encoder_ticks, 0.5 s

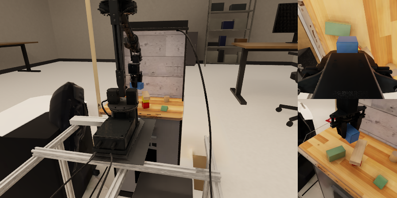R joints 2 1 33 1 59 -71, 254 13 118, -3 -1 -100, 95 -30 -2, 28. Camera -522 -177 341, 92 16 -35, 17 -99 -1
2072,2059,2420,2063,2725,1237,28

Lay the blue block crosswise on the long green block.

2162,2074,2508,2069,2612,1375,17
